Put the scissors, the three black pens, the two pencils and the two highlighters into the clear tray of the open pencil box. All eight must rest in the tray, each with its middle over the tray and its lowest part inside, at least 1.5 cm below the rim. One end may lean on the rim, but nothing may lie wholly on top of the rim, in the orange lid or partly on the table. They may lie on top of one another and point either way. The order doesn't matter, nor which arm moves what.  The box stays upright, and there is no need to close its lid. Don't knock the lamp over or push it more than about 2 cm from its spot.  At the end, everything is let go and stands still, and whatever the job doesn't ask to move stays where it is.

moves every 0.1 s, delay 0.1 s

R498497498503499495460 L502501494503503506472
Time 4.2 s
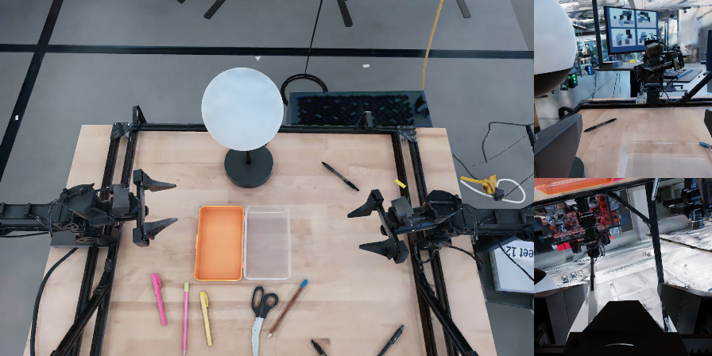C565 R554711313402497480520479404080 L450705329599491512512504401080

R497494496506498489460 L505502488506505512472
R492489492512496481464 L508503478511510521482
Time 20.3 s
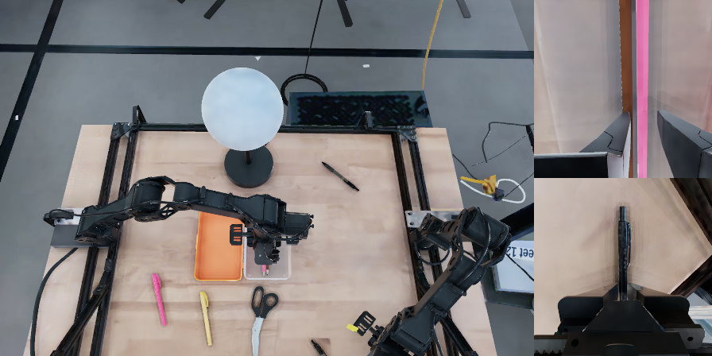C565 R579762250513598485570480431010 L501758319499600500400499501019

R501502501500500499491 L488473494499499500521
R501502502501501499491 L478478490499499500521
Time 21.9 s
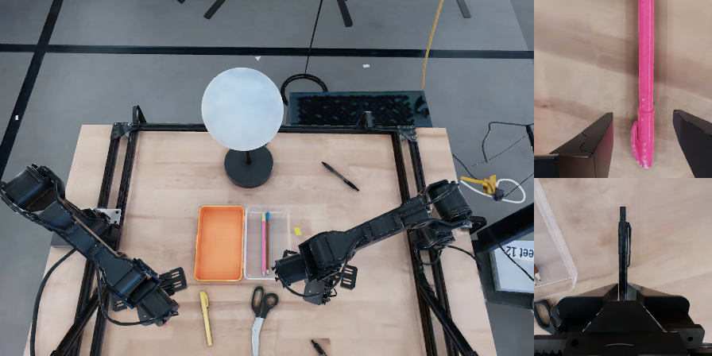C565 R533746296504600498597496477010 L431757284500600500405500470039

R452499547503485504491
R454498546502487503491
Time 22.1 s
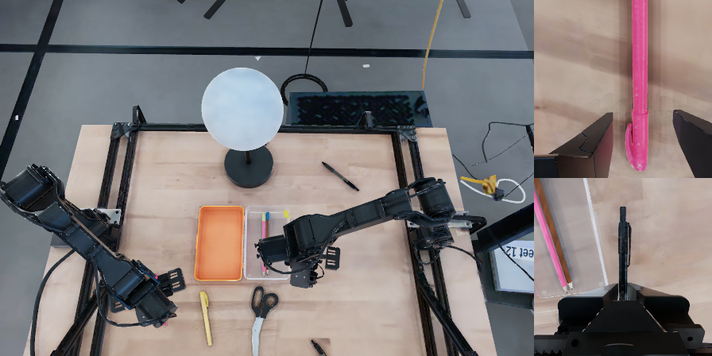C565 R523746306501600500599499488010 L430757284500600500405500470039

R464498536501492503491
R474499526500495502491
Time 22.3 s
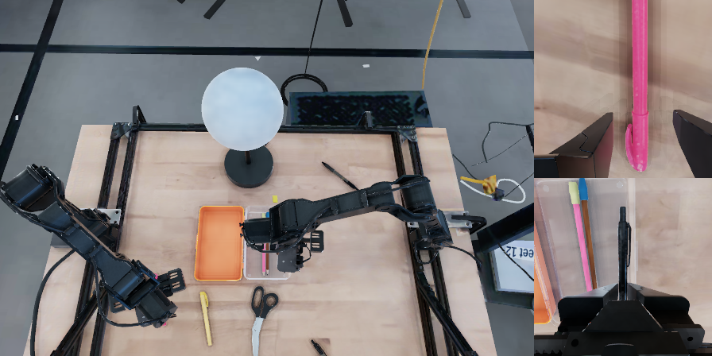C565 R514746315499600501600501496010 L430757284500600500405500470039

R487500512
R495499504
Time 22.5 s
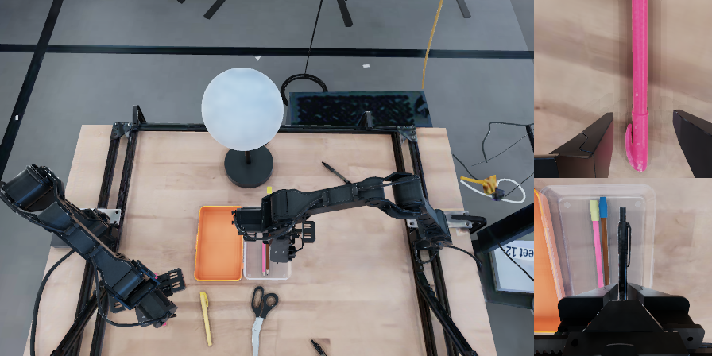C565 R510746319498600501600502498010 L430757284500600500405500470039

hold
hold
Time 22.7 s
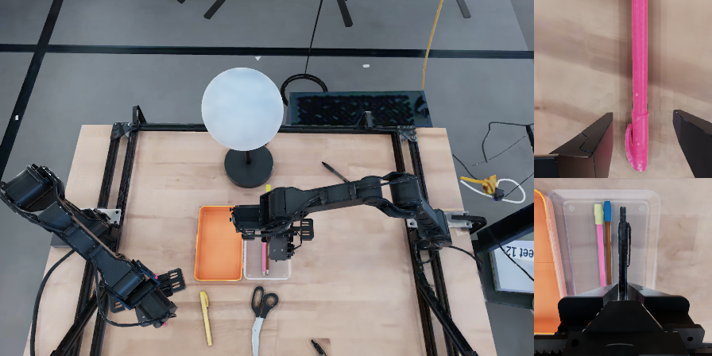C565 R510746320498600501600502499010 L430757284500600500405500470039

hold
hold
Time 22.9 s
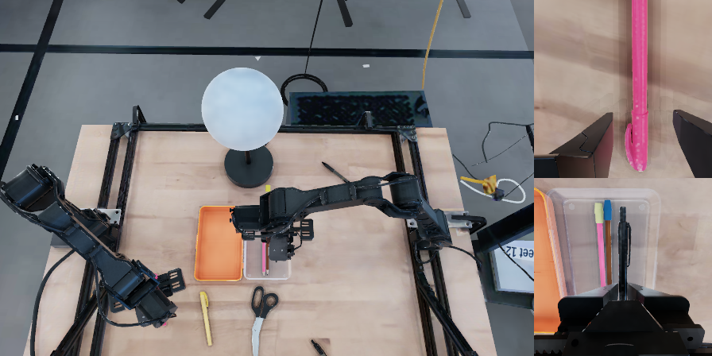C565 R510746320498600501600502500010 L430757284500600500405500470039

R500509499 L502507495
R499518499 L504515489500501500500
R500524500 L503515491
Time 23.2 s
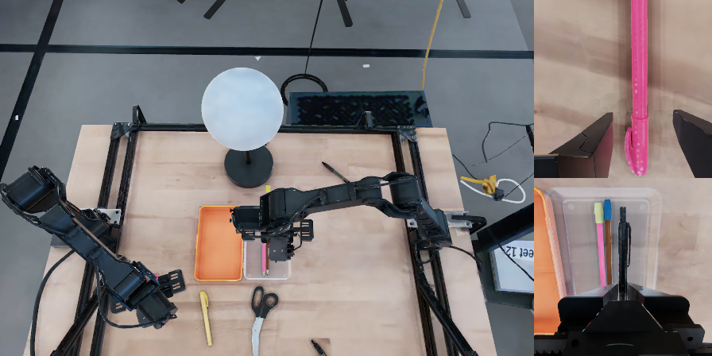C565 R510748320498600501600502499010 L430759283500600501405500470039

R499524500 L502512496
R500519500 L501507499500500499461
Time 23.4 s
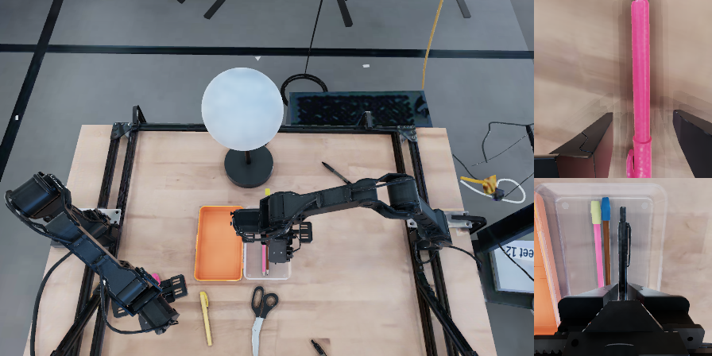C565 R509753320498600501600502499010 L431762281500600500404500471039

R500513500 L500503500500500500461
R500506500500500499514 L500500500500501500474
